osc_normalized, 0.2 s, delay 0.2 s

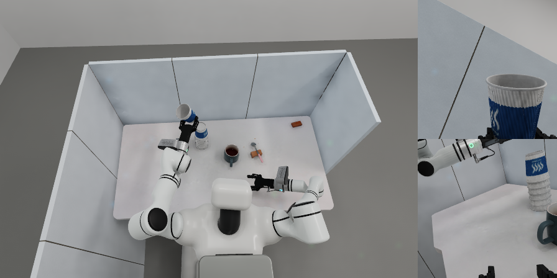R 288 -139 82, 26 88 -40, 89 -38 -25, 62. L 547 145 290, 96 -25 9, -27 -89 36, 59. Camera -159 49 1299, 50 1 -86, -2 -100 -2

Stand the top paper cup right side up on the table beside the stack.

[0.000, 0.000, 0.000, 0.000, 0.000, 0.000, -1.00, -0.011, 0.096, -0.073, 0.049, 0.051, 0.019, -0.83]
